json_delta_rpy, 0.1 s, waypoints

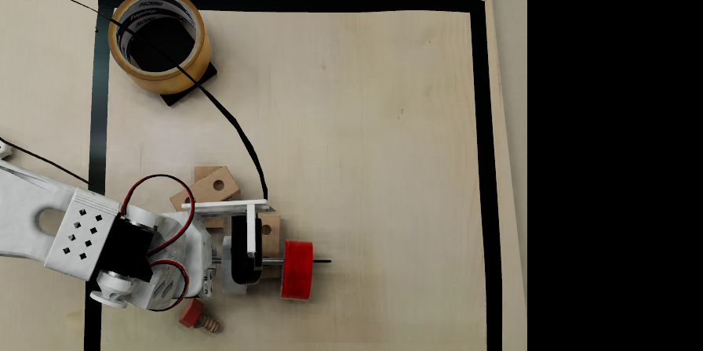R 232 -91 44, 23 -8 -97, -2 100 -9, 7. Camera 286 -73 549, -1 14 -99, 100 1 -1

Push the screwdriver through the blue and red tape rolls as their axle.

{"arm": {"position": {"x": 0.9, "y": 4.2, "z": 2.0}, "rotation": {"roll": 0.2, "pitch": 0.0, "yaw": -0.2}, "grip": 0.00}}
